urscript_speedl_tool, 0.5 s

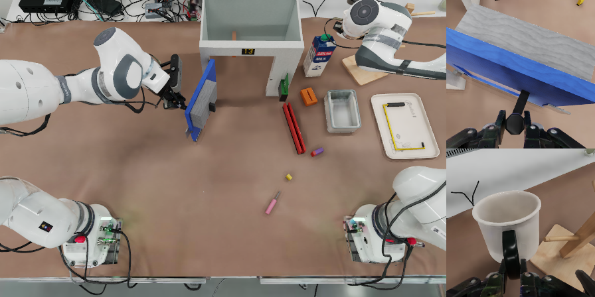R 496 829 800, 30 79 53, 89 -3 -45, 17. L -159 833 492, 42 91 -1, 4 -3 -100, 23. Camera 1043, -1 94 35, 100 1 0

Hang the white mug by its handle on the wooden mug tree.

speedl(in_tool([0.001, 0.005, 0.060, 0.08, -0.03, -0.08]), a=5) # right
rq_move(254) # right
speedl(in_tool([0.000, 0.000, 0.000, 0.00, 0.00, 0.00]), a=5) # left
rq_move(255) # left
